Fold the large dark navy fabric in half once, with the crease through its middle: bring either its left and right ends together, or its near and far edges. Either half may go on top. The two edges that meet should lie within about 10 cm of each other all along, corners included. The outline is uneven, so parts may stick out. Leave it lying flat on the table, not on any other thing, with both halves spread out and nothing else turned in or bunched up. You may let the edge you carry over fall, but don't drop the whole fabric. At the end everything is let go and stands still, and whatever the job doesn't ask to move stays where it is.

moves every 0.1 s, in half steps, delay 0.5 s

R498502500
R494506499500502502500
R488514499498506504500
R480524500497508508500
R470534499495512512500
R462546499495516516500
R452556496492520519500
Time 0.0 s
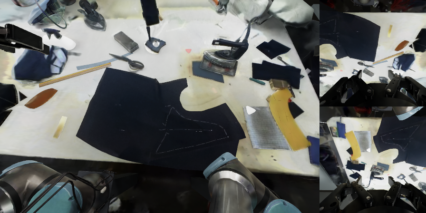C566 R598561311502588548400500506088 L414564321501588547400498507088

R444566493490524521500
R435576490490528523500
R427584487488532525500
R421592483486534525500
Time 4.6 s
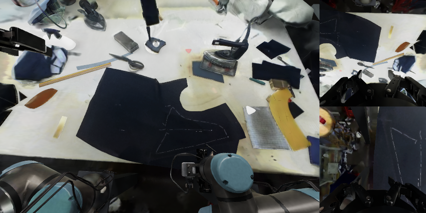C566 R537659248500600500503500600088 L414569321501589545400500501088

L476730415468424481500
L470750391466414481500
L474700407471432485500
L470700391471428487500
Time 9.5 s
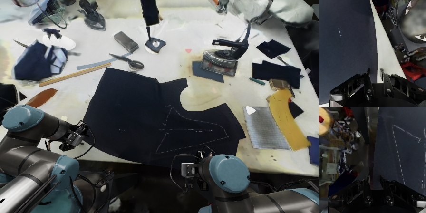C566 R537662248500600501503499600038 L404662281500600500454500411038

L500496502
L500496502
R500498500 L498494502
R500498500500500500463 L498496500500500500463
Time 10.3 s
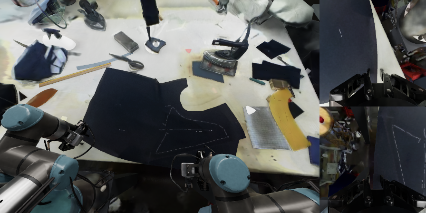C566 R537662248500600501503499600038 L404661281500600500454500411038

R500502500500500500487 L500502500500500500486
R500502500500500500492 L500502500500500500492
R500502500500500500492 L500502500500500500492
R500502498500500500492 L500502498500500500492
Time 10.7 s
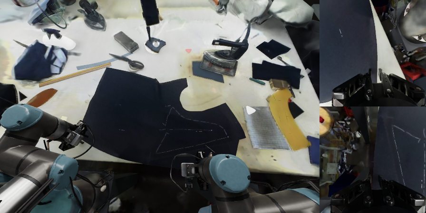C566 R537662248500600501503499600013 L404661281500600500454500411014

R502484502 L500484498
R502466504 L498468498
R505420514500502500492 L498426502500496500492
R506380525500506500492 L499388506500490500492
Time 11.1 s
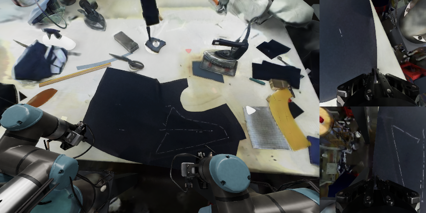C566 R537662248500600501503499600009 L404661281500600500454500411009

R509348535500514500492 L499360512500476500492
R510328541500522500492 L501340516500462500492
R509362533502520500492 L501372512500466500492
R510360539502522500491 L502372522502462500492
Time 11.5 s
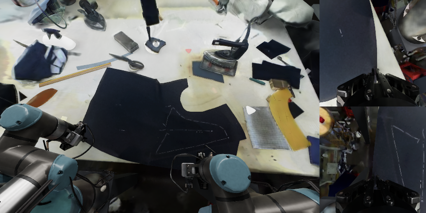C566 R537660248500600500503500600009 L404659281500600500454500411009

R512356547502524500491 L505370533500460500491
R514346564500520500491 L509364555500468500491
R517338578498514500491 L514358572498476502491
R514374566498508500491 L510392561498486500491
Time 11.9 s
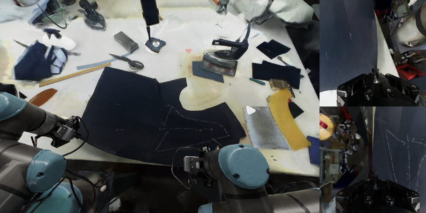C566 R538642253500600500509500600010 L404643282500600500464500407010

R513406557 L509420553496492502492
R510434547496502500491 L508444545
R508452541 L508460539496498502492
R508460539496500502491 L508466539
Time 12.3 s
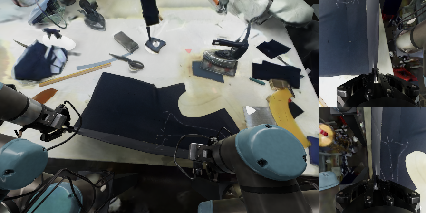C566 R539625259500600501517499598009 L405627287500600500477500403009

R508464539 L507470537494500499492
R508466539496500502491 L507472537
R506466539 L507472537494500499492
R507468537 L507476535
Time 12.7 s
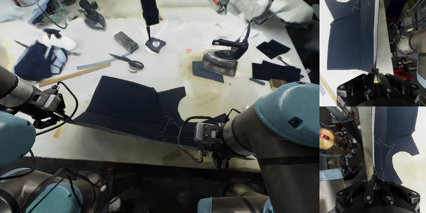C566 R540614266500600499519501598009 L406618293499600498481498402009

R506472539494500501492 L507478537494500501492
R506476541492500501492 L509482537492500501492
R508480543490500503492 L508484539490500503492
R508482545488500503492 L508486541488500503492
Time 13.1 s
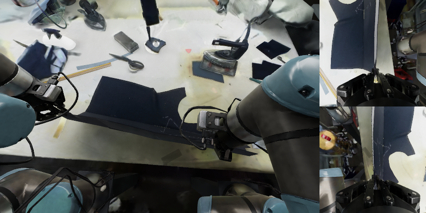C566 R541610270500600498519502598009 L407615298499600496481496402009

R508484545488500503492 L508486541488500503492
R508484547488500503492 L508488543488500503492
R508484547488500503492 L508488543488500503492
R508486543488500503492 L508488539488500503492
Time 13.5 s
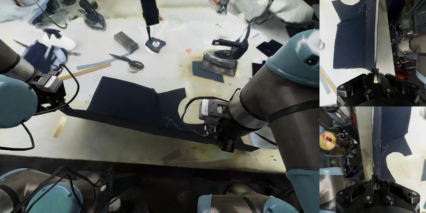C566 R542607275499600495519505598009 L408612302499600493481493402009

R508488545488500503492 L508490539488500503492
R508492545488500503492 L508494539486500503492
R508494547486500503492 L508496541486500503492
R508496547486500503492 L508498541486500503492
